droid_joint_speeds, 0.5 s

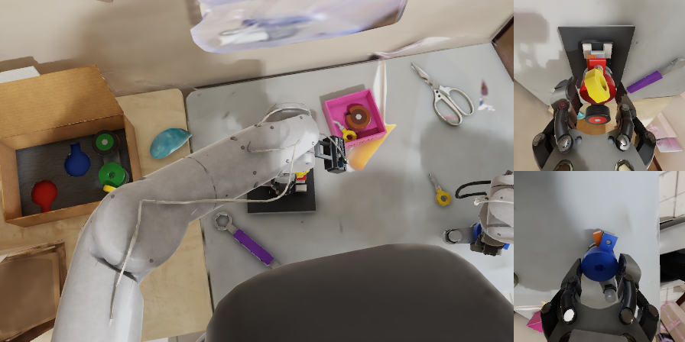R joints -28 -10 -11 -105 131 23 -57, 220 -457 44, -9 -24 -97, -94 34 0, 61. L joints 4 -100 30 -51 11 -29 -54, 403 -51 85, -1 0 -100, -99 11 1, 61. Camera 183 36 1088, 23 -4 -97, -16 -99 0

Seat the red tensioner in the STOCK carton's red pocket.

[0.00, 0.00, 0.00, 0.00, 0.00, 0.00, 0.00, 0.83, -0.06, 0.04, -0.03, -0.09, -0.04, 0.02, -0.05, 0.83]
